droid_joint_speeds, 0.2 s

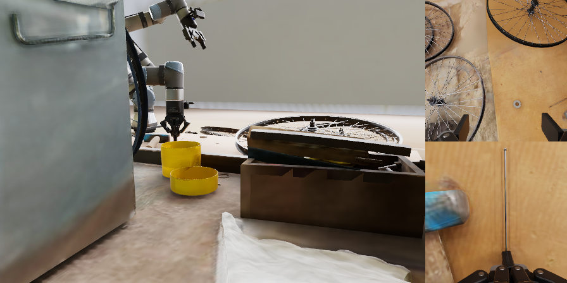R joints -56 -104 -124 -42 88 -78, 462 -87 27, 1 -3 -100, 93 37 0, 2. L joints -45 -52 -110 -87 69 42, 371 268 450, 49 -1 -87, -4 -100 0, 88. Camera 1226 -1097 251, -49 85 -18, 87 50 -1

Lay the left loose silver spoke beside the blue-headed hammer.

[0.00, 0.00, 0.00, 0.00, 0.00, 0.00, 1.00, 0.00, 0.00, 0.00, 0.00, 0.00, 0.00, 0.00]
